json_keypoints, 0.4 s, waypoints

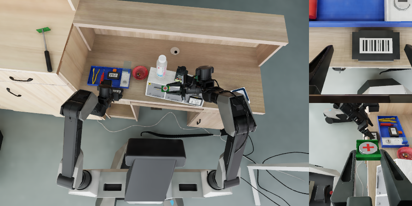R 392 -87 258, 6 97 -22, 100 -6 1, 31. L 465 225 44, 70 -6 -71, -8 -100 1, 98. Camera 54 -10 1018, 33 -1 -94, 0 -100 1
{"right": {"points": [385.2, -204.2, 284.3, 367.2, -85.9, 257.6, 417.6, -88.8, 258.2]}, "left": {"points": [380.7, 232.6, 128.6, 460.3, 166.4, 44.0, 469.9, 283.7, 43.2]}}

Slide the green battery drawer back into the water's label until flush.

{"right": {"points": [385.3, -204.1, 284.3, 382.5, -86.6, 257.7, 402.4, -87.8, 257.9]}, "left": {"points": [370.3, 221.8, 129.3, 449.6, 155.4, 44.7, 459.8, 272.5, 44.0]}}
